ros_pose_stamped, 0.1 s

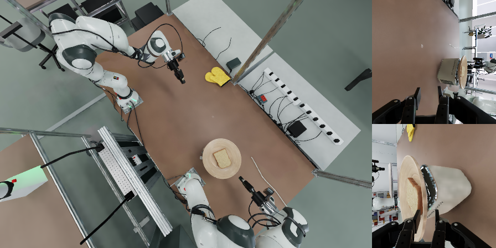R 320 -653 240, 3 84 -54, 1 -54 -84, 30. L 441 196 292, -1 -85 -52, -1 -52 85, 36. Camera 160 -191 1094, 11 13 -99, 79 -62 1
right_pose: {position: {x: 0.3204, y: -0.6531, z: 0.2404}, orientation: {x: -0.876, y: 0.004, z: -0.018, w: 0.481}}
right_gripper: {position: 0.0297}
left_pose: {position: {x: 0.4406, y: 0.1965, z: 0.2917}, orientation: {x: 0.872, y: -0.008, z: -0.002, w: 0.489}}
left_gripper: {position: 0.0355}

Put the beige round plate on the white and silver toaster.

right_pose: {position: {x: 0.3102, y: -0.6638, z: 0.2468}, orientation: {x: -0.876, y: -0.001, z: -0.005, w: 0.483}}
right_gripper: {position: 0.0289}
left_pose: {position: {x: 0.4408, y: 0.1965, z: 0.2917}, orientation: {x: 0.872, y: -0.008, z: -0.002, w: 0.489}}
left_gripper: {position: 0.0351}
